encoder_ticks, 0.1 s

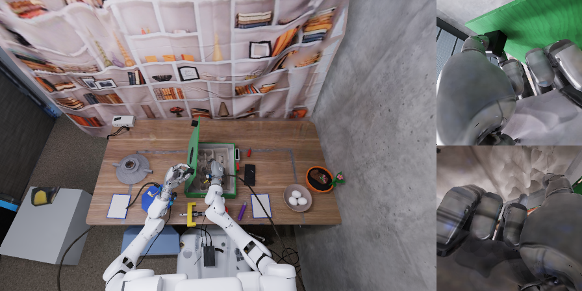R joints -44 -3 -44 -100 -35 -60 -11, 606 37 92, 41 46 -79, -75 67 1, 32, tips -51 -142 232, -47 -181 231, -19 -137 132, 1 -142 128, 18 -151 119. L joints 54 41 34 -93 -50 -50 -11, 468 107 332, -6 -94 34, 100 -6 0, 15, tips -75 152 219, -76 178 220, -42 139 132, -21 145 131, -2 149 119. Camera 58 -13 1304, 49 -2 -87, -1 -100 1
1550,2013,1551,908,1648,1370,1922,32,-51,-142,232,-47,-181,231,-19,-137,132,1,-142,128,18,-151,119,2667,2519,2440,991,1480,1481,1923,15,-75,152,219,-76,178,220,-42,139,132,-21,145,131,-2,149,119

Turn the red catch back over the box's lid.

1574,1890,1513,807,1618,1395,2000,34,-51,-143,232,-47,-180,231,-19,-138,131,1,-142,128,18,-151,119,2667,2519,2440,991,1480,1481,1923,0,-75,152,219,-76,177,220,-42,139,132,-21,145,131,-2,149,119
